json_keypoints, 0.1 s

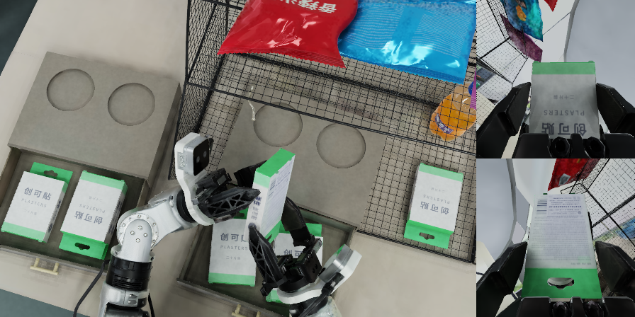R 268 28 213, 63 60 50, 75 -28 -61, 81. L 304 44 250, 25 -73 63, -74 27 62, 71. Camera 73 16 934, 34 9 -94, 26 -97 0
{"right": {"points": [192.6, -43.6, 152.9, 230.0, 42.3, 243.5, 305.6, 14.3, 182.0]}, "left": {"points": [273.6, 132.4, 174.6, 270.2, 56.8, 278.3, 337.8, 31.8, 222.1]}}

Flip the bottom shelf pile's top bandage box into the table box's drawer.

{"right": {"points": [190.7, -45.5, 151.8, 227.6, 40.4, 242.6, 303.8, 12.4, 180.8]}, "left": {"points": [273.7, 132.6, 174.6, 272.5, 56.3, 276.6, 335.9, 32.9, 223.8]}}
